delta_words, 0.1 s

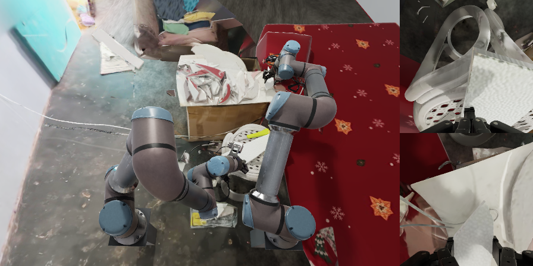R 459 1037 999, -7 99 15, -98 -10 18, 55. L 236 1043 451, 52 76 39, -61 1 79, 1. Camera 1072, 1 86 51, 100 -1 0

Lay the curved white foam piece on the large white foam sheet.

R down 8 near 1 tipaway 0 close 41 L left 1 down 4 tipleft 1 close 1
